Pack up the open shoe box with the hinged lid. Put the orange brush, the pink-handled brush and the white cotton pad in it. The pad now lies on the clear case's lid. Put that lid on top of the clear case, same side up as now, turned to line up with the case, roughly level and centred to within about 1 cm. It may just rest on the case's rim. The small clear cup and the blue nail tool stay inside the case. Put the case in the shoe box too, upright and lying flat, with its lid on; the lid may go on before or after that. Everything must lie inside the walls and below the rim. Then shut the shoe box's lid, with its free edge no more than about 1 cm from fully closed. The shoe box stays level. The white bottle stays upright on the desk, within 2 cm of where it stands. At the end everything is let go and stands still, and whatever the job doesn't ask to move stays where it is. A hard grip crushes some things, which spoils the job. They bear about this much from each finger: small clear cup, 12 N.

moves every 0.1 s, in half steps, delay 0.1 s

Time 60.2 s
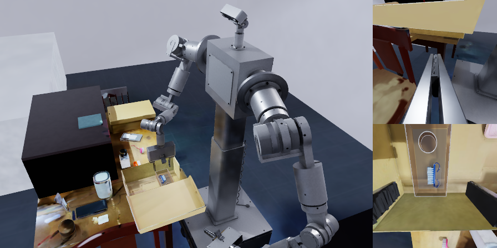C535 R458797577500600501408500462090e473742654 L522814471434524571573500568000e614727403 E500547

R439458596500502500460
R438482605500502500476
R436502608500502500488
R440518610500502500495
R441530608
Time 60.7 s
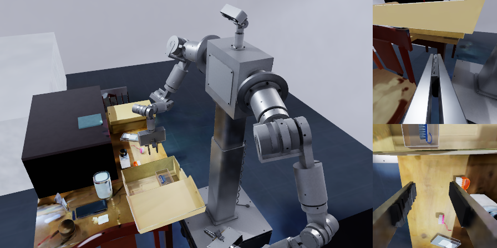C535 R442794604500600500407500463043e465743676 L522814471434524571573500568000e614727403 E500547

R441538606
R442542604
R441548601
R441554601
R446554595502502501500
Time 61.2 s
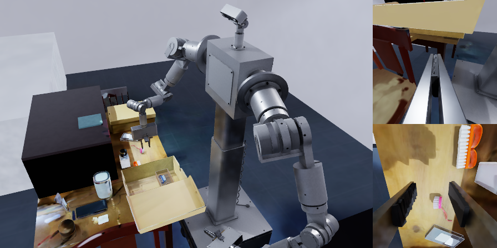C535 R426806631500600500407500463042e463740700 L522814471434524571573500568000e614727403 E500547

R449554587
R460544564
R474532546
R488516521
R498504506
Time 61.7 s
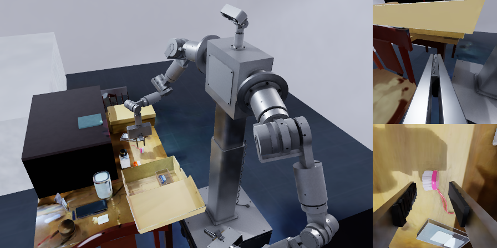C535 R417816646499600501407500464042e463737711 L522814471434524571573500568000e614727403 E500547

hold
hold
R502516501
R504534501
R504542501
R503542499
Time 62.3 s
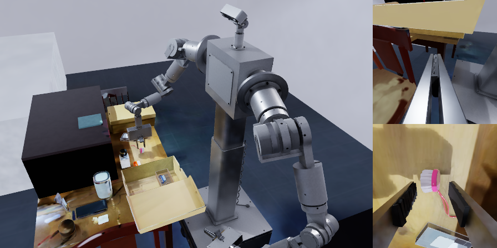C535 R417823646499600500407499464042e464738711 L522814471434524571573500568000e614727403 E500547

R503538499
R502534501
R500520500501502498495
R500506500501502498495
R501500498500500500494
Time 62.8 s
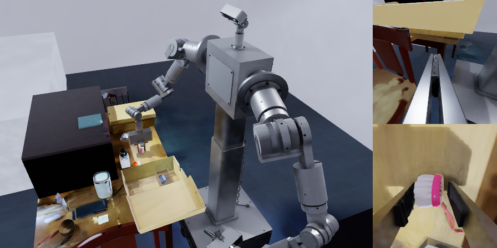C535 R417828646500600501406500465037e465739709 L522814471434524571573500568000e613727403 E500547

R501500498500500500494
R500500500500500500494
R500500500500500500494
R500500500500500500494
R500500500500500500494
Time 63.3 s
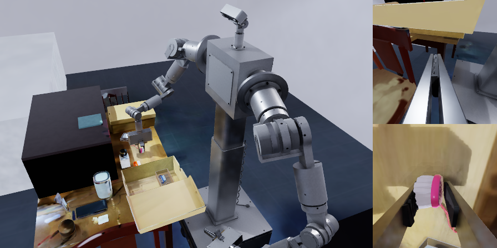C535 R417828646500600501407500465027e465739709 L522814471434524571573500568000e613727403 E500547

R500500500500500500494
R500500500500500500494
R500500500500500500494
R500500500500500500495
R502474490500500500495
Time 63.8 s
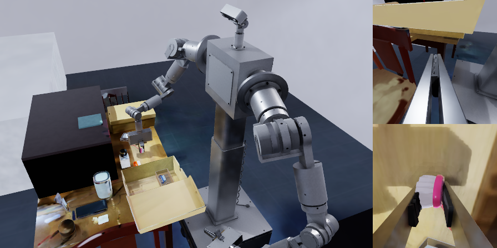C535 R417827645500600501407501464023e464739707 L522814471434524571573500568000e613727403 E500547

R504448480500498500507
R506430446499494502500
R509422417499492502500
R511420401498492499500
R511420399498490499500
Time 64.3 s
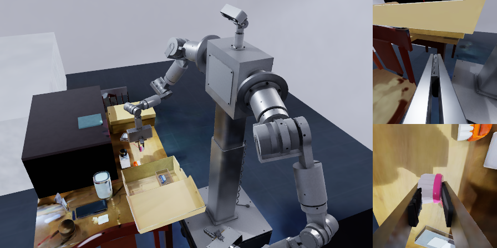C535 R420810631501600501408501460021e460739698 L522814471434524571574500568000e613727403 E500547

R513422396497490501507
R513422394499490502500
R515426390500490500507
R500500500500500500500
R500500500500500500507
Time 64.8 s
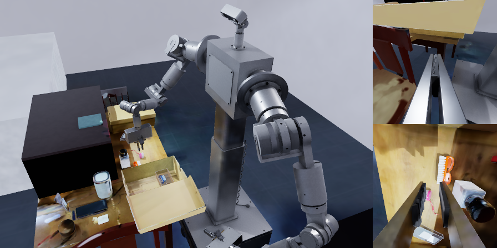C535 R422796610500600501412501453017e454740678 L522814471434524571573500568000e613727403 E500547

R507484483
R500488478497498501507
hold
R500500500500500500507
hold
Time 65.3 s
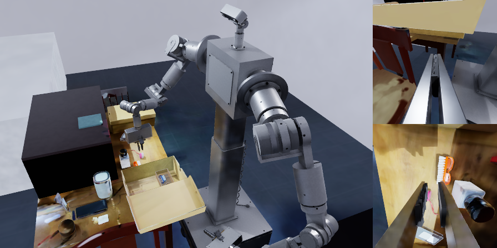C535 R423794609500600501412501453013e455740678 L521814471434524572574500568000e613727403 E500547

R500500500500500500507
hold
R500500500500500500507
hold
R500500500500500500507
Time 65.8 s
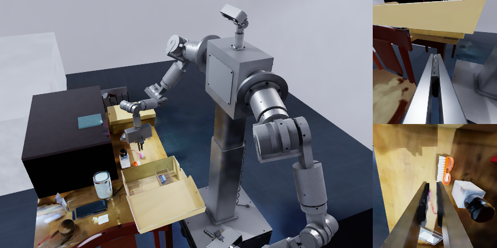C535 R423794609500600501412501453009e455740678 L521814471434524572574500568000e613727403 E500547

hold
R500500500500500500507
hold
R500500500500500500507
hold
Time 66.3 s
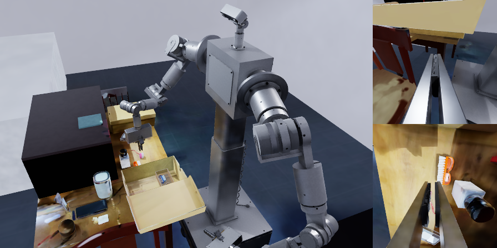C535 R423794609500600501412501453005e455740678 L521814471434524572574500568000e613727403 E500547

R500500500500500500507
hold
R500500500500500500507
hold
R500500500500500500507
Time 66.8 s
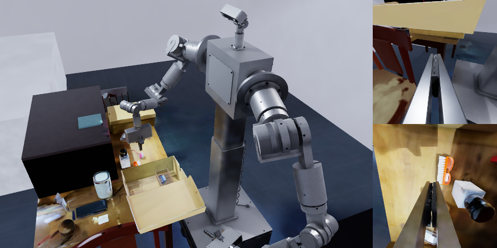C535 R423794609500600501412501453001e455740678 L521814471434524572574500568000e613727403 E500547

hold
R500500500500500500507
hold
R500500500500500500540
R500498500500500500540
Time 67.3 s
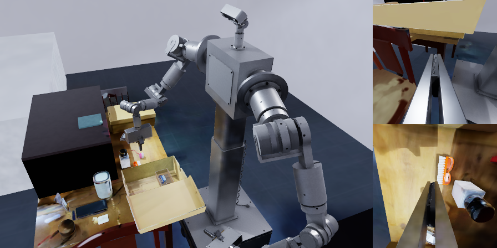C535 R423794609500600501412501453022e455740678 L521814471434524572574500568000e613727403 E500547

R500498500500500500520
hold
hold
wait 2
R497516518499504502500
R493534534499506504500
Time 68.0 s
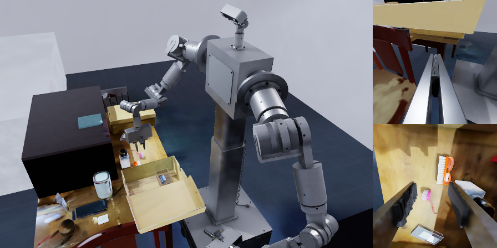C535 R423795610499600500411500454042e456740681 L522814471434524571574500568000e613727403 E500547

R490552554497508507500
R485564567496512509500
R486568574496512509500
R487566572496512509500
R491552557497510507500
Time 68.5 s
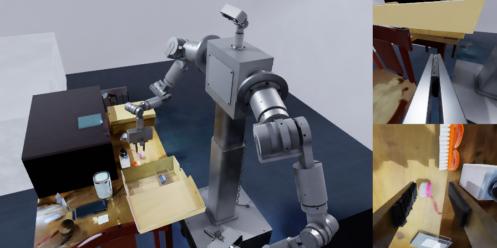C535 R418811625491599496408490463042e462741696 L522814471434524571573500568000e613727403 E500547

R495536541499506504500
R498518523
R502506507
R500500500
hold
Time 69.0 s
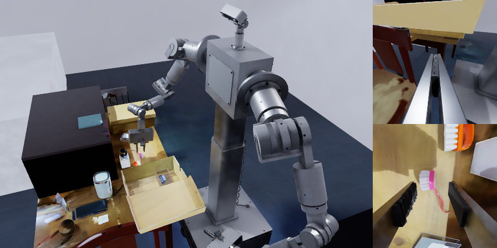C535 R418816630489599496407488465042e465741703 L522814471434524571574500568000e613727403 E500547

R501502503503502493500
R503506503505502487500
R502506501505502487500
R502506501505502487500
R500518500501502492500
R498530499
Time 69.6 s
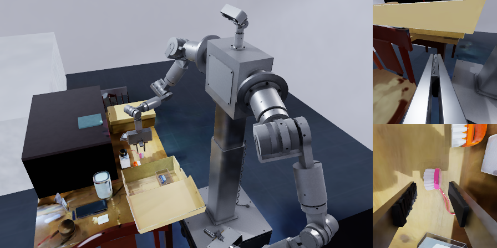C535 R418819631500600500405500468042e463741699 L522814471434524571574500568000e613727403 E500547

R502536501
R503538499
R502534501
R502532501
R502518501500498500495
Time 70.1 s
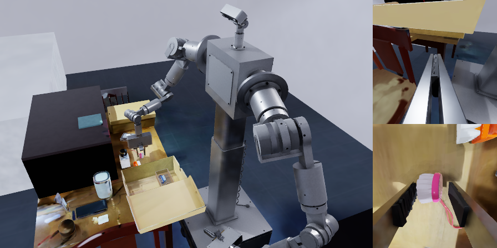C535 R418828632500600500405500468041e464741697 L522814471434524571574500568000e613727403 E500547

R503506499500498500495
R500502500500500500491
R500500500500500500491
R500500500500500500491
R500500500500500500491
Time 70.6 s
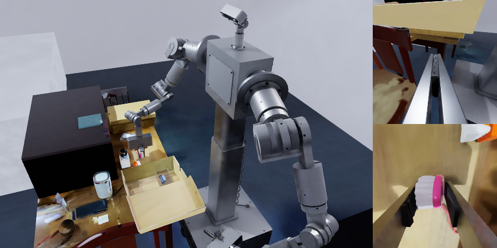C535 R418829631500600500406500467026e464742697 L522814471434524571574500568000e613727403 E500547

R500500500500500500491
R500500500500500500491
R500500500500500500491
R500500500500500500495
R505472491500498500495
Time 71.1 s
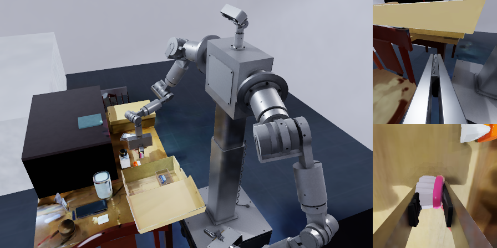C535 R418829631500600500406500467022e464742697 L522814471434524571574500568000e613727403 E500547

R512442485500498500495
R532422463500494500505
R548410442500490500500
R545414417499490502500
R538420403499490502500
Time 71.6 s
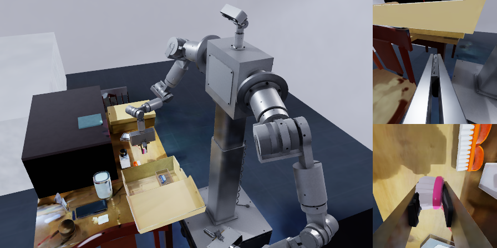C535 R428809620500600501408500461021e463742689 L522814471434524571574500568000e613727403 E500547

R528430389498486499500
R518438381498482499500
R512444376497482501500
R508448374497484501500
R508452374500484500500
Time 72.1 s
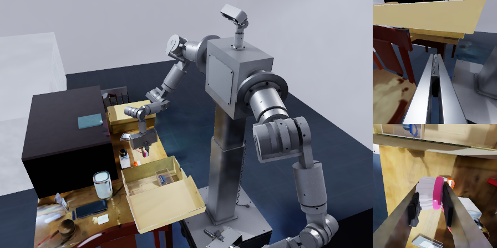C535 R433792586500600500415500447022e458737659 L521814471434524571574500568000e613727403 E500547

R507452372500484500500
R505464369499482502500
R505476369497480501500
R504508394498484499500
R501536419500490500500
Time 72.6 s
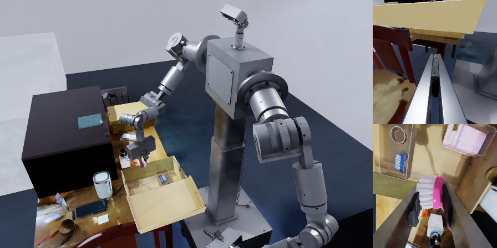C535 R434789555500600500424500435022e456728634 L522814471434524571574500568000e613727403 E500547

R501576453502494501500
R498604478
R498618499
R499620508501498498500
R498594510
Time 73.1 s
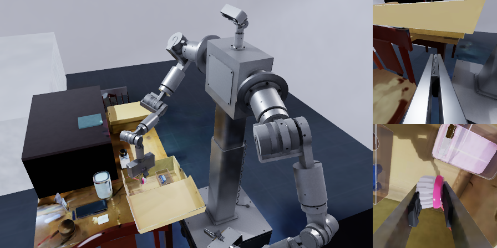C535 R433814550500600500426499433022e459725626 L522814471434524571573500568000e613727403 E500547

R500568506
R499550502
R500538500
R500520500500498500514
R502506501500498500513
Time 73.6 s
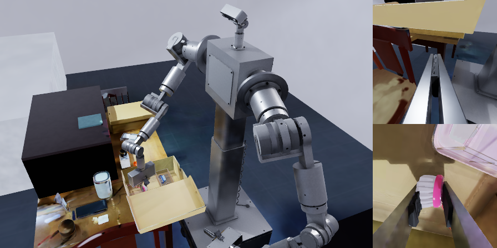C535 R433827551500600500426500432033e460723622 L522814471434524571573500568000e613727403 E500547

hold
hold
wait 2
R497472501
R497442501
R492416510500508500500
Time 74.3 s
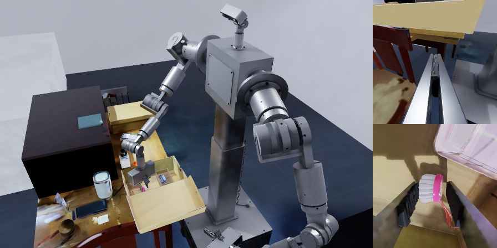C535 R433818552500600500426500433036e459725626 L522814471434524571573500568000e613727403 E500547

R485398516500516500500
R478400534499518502522
R473404552499518502522
R466426581500522500506
R461444601500526500500
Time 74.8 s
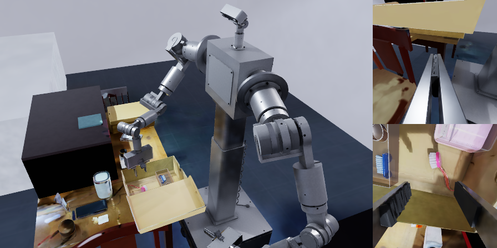C535 R427795563500600500417500445057e456730638 L522814471434524571573500568000e613727403 E500547

R462482608500526500500
R466510609500524500500
R470546604500516500500
R473576597500510500500
R480590584502506501500
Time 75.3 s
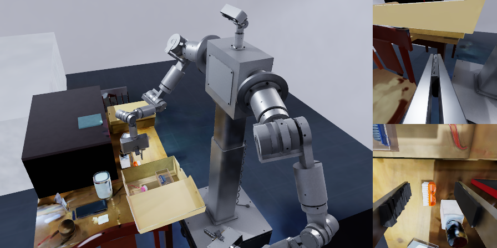C535 R418804592500600500408500461057e455738661 L522814471434524571573500568000e613727403 E500547

R485592571
R491572550
R493552534
R496526516
R500506506
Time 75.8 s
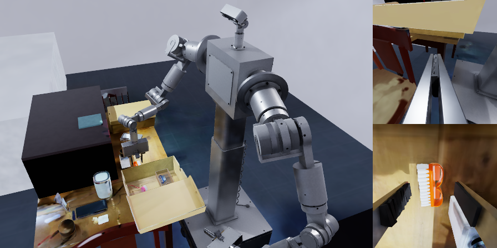C535 R416818602500600501408500462057e458741670 L522814471434524571573500568000e613727403 E500547

hold
hold
R502518501
R503534499
R503538499
R502538501
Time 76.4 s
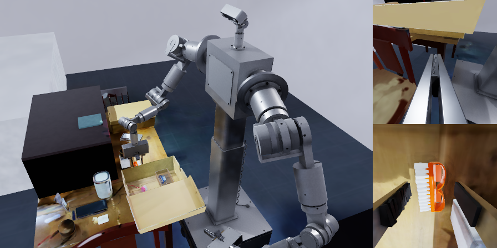C535 R416824602500600500408500462057e459741670 L522814471434524571573500568000e613727403 E500547

R502534501
R502530501
R500518500500498500495
R500506500500498500495
R500502500500500500492
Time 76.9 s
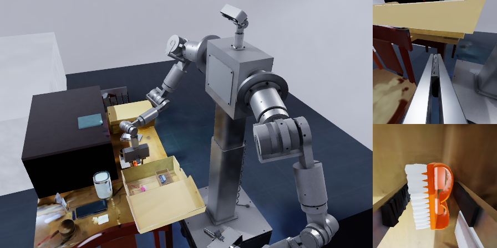C535 R416829602500600500408500461054e459741669 L522814471434524571573500568000e613727403 E500547

R500500500500500500492
R500500500500500500492
R500500500500500500492
R500500500500500500492
R500500500500500500492
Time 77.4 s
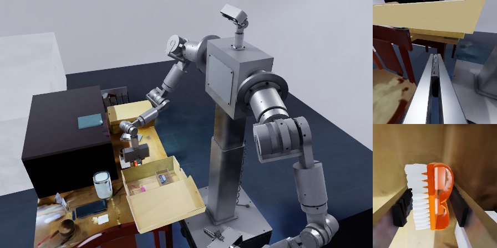C535 R416829602500600500408500461040e459741669 L522814471434524571573500568000e613727403 E500547

R500500500500500500492
R500500500500500500495
R504470495500500500495
R507440492500500500506
R515410478
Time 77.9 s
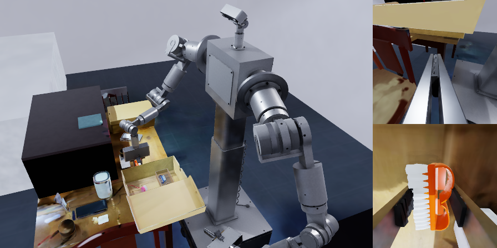C535 R417823601500600500408500461039e459741668 L522814471434524571573500568000e613727403 E500547

R523390464
R526382454
R530382451
R539396438
R548410426
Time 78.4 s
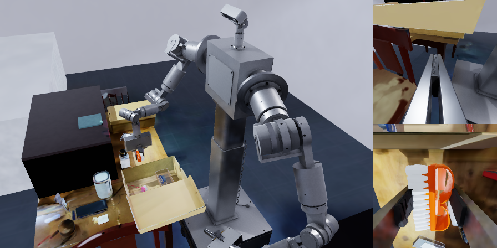C535 R426793590500600501408500461039e459739659 L522814471434524571573500568000e613727403 E500547

R559452414
R566490403
R570526403
R568550402
R560574412
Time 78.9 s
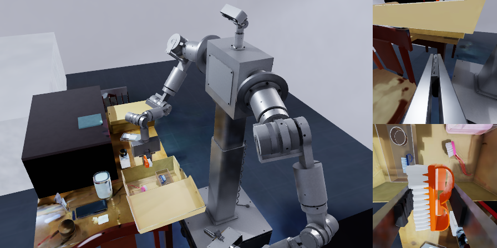C535 R442793565499600500408500461039e465735640 L522814471434524571573500568000e613727403 E500547

R548590420
R530602439
R517608451
R509588467
R506564479
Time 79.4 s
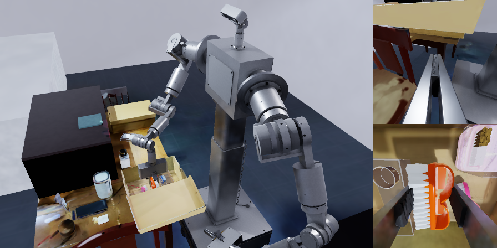C535 R449821549500600500408500461039e472729626 L522814471434524571573500568000e613727403 E500547

R502548488
R502538494
R501520498500502500514
R501504498500502500511
hold
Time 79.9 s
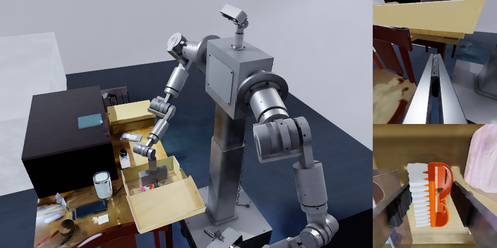C535 R450828548500600500408500461052e472726622 L522814471434524571573500568000e613727403 E500547

hold
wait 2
R499470502
R499440502
R493420519
R487404534500502500500
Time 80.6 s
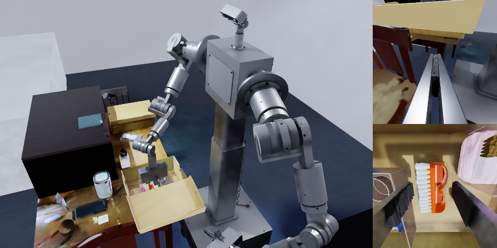C535 R449813550500600501408500462051e471730629 L522814471434524571573500568000e613727403 E500547

R478414569500508500500
R467424595500512500500
R463440610500514500500
R462446614499514502500
R460462620500512500479
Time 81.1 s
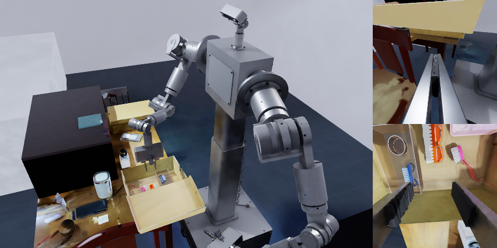C535 R441794576500600500404500472044e468739649 L522814471434524571573500568000e614727403 E500547

R456478623500512500479
R455494626500516500493
R454506628500518500500
R454518628500516500500
R455526626502516501500
